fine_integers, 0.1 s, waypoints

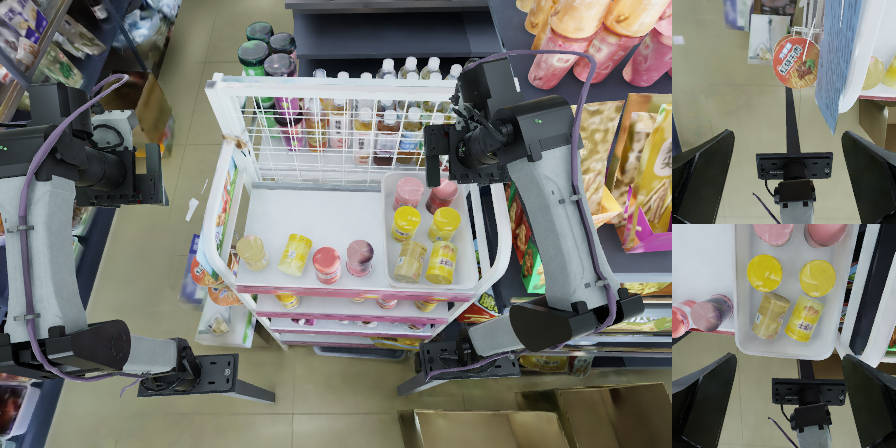R 275 -252 324, 47 1 -88, 0 -100 -1, 87. L 273 328 316, 45 -2 -89, -3 -100 1, 87. Camera -101 -22 896, 46 -1 -89, -5 -100 -1
27473,-25181,32382,-30388,-15,-7624,8700,27252,32797,31582,30455,-395,7203,8700

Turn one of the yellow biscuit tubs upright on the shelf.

27473,-25181,32383,-30388,-15,-7624,8700,27590,26642,29668,30519,315,7767,8700
